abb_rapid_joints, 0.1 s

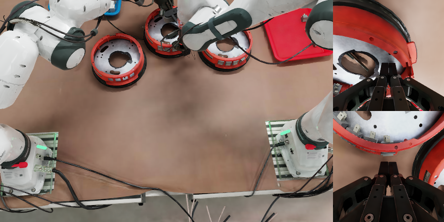R joints 47 20 0 -125 -2 144 25, 380 -112 64, 0 0 -100, 40 -92 0, 0. L joints -46 61 9 -60 -38 126 -92, 569 -72 48, -11 -39 -92, 94 -33 3, 0. Camera -249 8 1085, 34 -2 -94, -7 -100 0
T_ROB_R: MoveAbsJ [47.4,19.8,-0.4,-124.6,-1.5,143.8,25.0], vmax, fine, tool0;
T_ROB_R: g_MoveTo 0.2;
T_ROB_L: MoveAbsJ [-45.6,61.0,9.0,-59.6,-38.1,126.5,-91.9], vmax, fine, tool0;
T_ROB_L: g_MoveTo 0.4;

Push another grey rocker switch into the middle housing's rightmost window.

T_ROB_R: MoveAbsJ [47.5,20.2,-0.5,-124.2,-1.4,143.8,24.9], vmax, fine, tool0;
T_ROB_R: g_MoveTo 0.4;
T_ROB_L: MoveAbsJ [-45.3,62.5,8.3,-60.6,-38.6,127.1,-90.4], vmax, fine, tool0;
T_ROB_L: g_MoveTo 0.1;
